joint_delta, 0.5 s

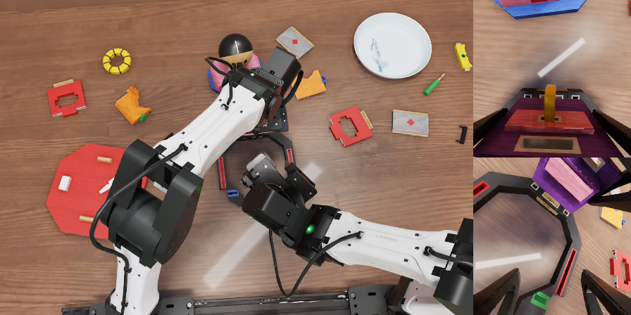R joints 57 89 35 -5 36 5, 262 -32 61, 76 5 -65, 45 -76 47, 59. L joints -37 119 92 -52 -11 -40, 376 13 73, 26 1 -97, 7 -100 1, 80. Camera 30 52 850, 33 0 -94, -6 -100 -2

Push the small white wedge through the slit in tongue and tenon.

R500500500500500500501 L500503493512501504460
